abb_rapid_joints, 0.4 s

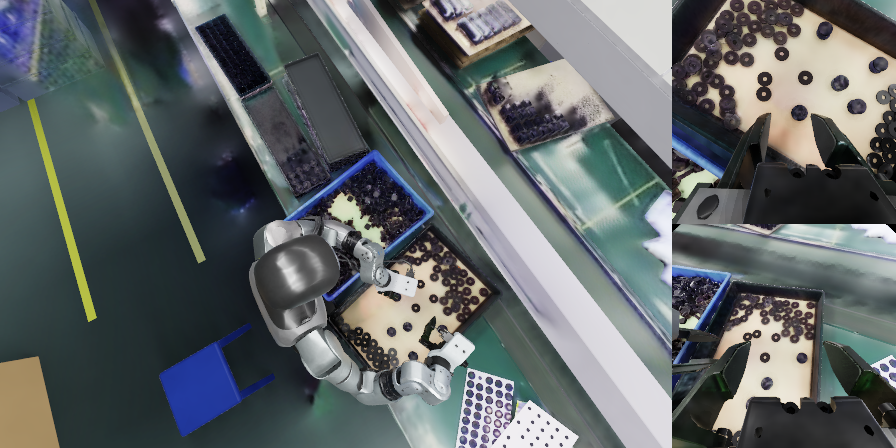R joints -30 -45 -29 -21 -9 77 79, 306 -265 172, 71 35 -62, 40 -91 -5, 82. L joints -68 4 -43 7 -90 68 58, 266 -117 77, 40 -45 -80, -73 -68 1, 45. Camera 79 -69 984, 12 24 -96, 88 -47 0
T_ROB_R: MoveAbsJ [-29.9,-44.6,-29.1,-21.3,-9.3,76.5,79.1], vmax, fine, tool0;
T_ROB_R: g_MoveTo 81.8;
T_ROB_L: MoveAbsJ [-67.9,4.0,-43.3,7.3,-90.0,68.2,58.4], vmax, fine, tool0;
T_ROB_L: g_MoveTo 45.0;

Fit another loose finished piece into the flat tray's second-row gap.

T_ROB_L: MoveAbsJ [-77.0,-3.6,-50.8,27.5,-82.6,69.4,42.2], vmax, fine, tool0;
T_ROB_L: g_MoveTo 45.8;
